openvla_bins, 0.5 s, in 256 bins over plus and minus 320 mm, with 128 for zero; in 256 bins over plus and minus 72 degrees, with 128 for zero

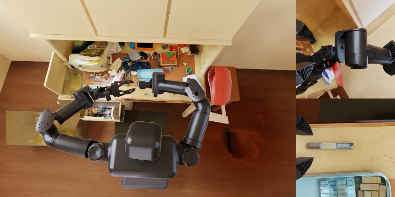R 59 -45 1267, 0 30 95, 4 -95 30, 41. L -98 -85 1019, 96 -23 17, 15 91 38, 41. Camera 1231, 0 -30 -95

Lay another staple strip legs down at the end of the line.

135 126 129 127 131 136 115 128 128 128 128 128 128 114
